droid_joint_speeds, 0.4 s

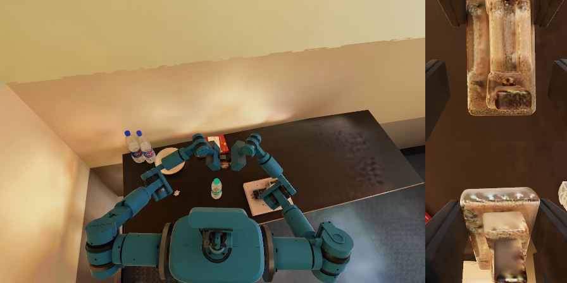R joints 152 -102 49 71 49 -105 -31, 506 -73 141, 1 35 -94, -100 0 -1, 36. L joints -137 -103 148 -78 -44 89 21, 506 -25 139, 1 -42 -91, -100 -1 -1, 57. Camera -113 15 1344, 54 1 -84, 3 -100 0

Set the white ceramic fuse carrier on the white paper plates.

[0.02, 0.01, -0.01, -0.02, 0.02, 0.00, -0.02, 1.00, 0.00, 0.00, 0.01, 0.01, 0.01, -0.01, 0.00, 1.00]
